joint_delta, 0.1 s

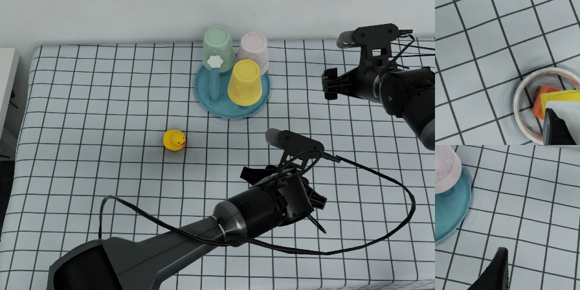R joints 7 97 -72 0 29 2, 457 -249 183, 64 6 -77, 9 -100 -1, 82. L joints -64 115 -93 21 52 -48, 272 -109 124, 39 -20 -90, -45 -89 0, 26. Camera 34 29 845, 41 -3 -91, -7 -100 0

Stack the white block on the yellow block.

R500500500500500500501 L492521470493512502496
